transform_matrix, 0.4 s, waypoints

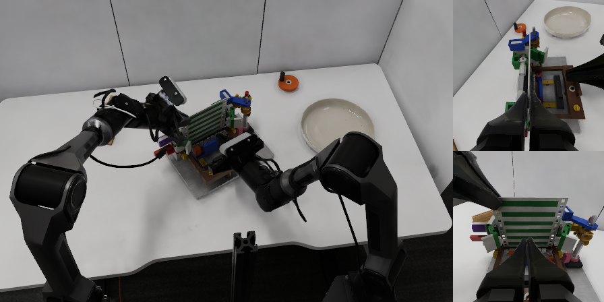R 357 -13 151, 87 45 -18, 46 -89 0, 0. L 398 71 185, 41 -60 -69, -88 -46 -12, 2. Camera -291 43 1039, 57 -6 -82, -10 -99 0
right matrix: 0.161 0.461 0.872 0.357 0.082 -0.887 0.454 -0.013 0.984 -0.001 -0.181 0.151; gripper: 0.000
left matrix: 0.251 -0.878 0.409 0.398 -0.653 -0.465 -0.598 0.071 0.715 -0.117 -0.690 0.185; gripper: 0.002

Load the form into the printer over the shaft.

right matrix: 0.162 0.462 0.872 0.357 0.081 -0.887 0.454 -0.012 0.983 -0.003 -0.181 0.151
left matrix: 0.265 -0.880 0.395 0.402 -0.646 -0.465 -0.605 0.072 0.716 -0.095 -0.692 0.185; gripper: 0.000
